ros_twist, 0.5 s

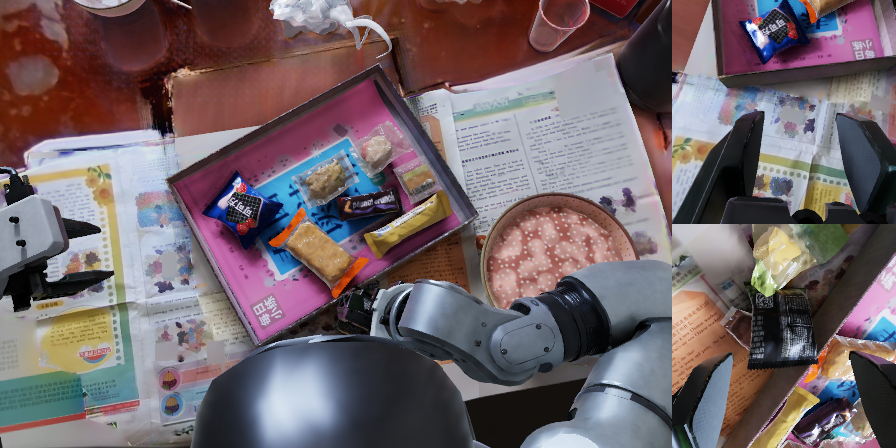R 139 -36 92, 4 23 -97, 48 85 22, 63. L 220 237 147, 18 -64 -75, -96 -29 2, 41. Camera 111 7 713, 21 -1 -98, -6 -100 0

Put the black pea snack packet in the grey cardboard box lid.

right_twist: {linear: {x: -0.002, y: 0.000, z: 0.000}, angular: {x: 0.00, y: 0.01, z: 0.00}}
right_gripper: {position: 0.064}
left_twist: {linear: {x: -0.003, y: 0.002, z: 0.001}, angular: {x: 0.00, y: 0.00, z: 0.00}}
left_gripper: {position: 0.041}
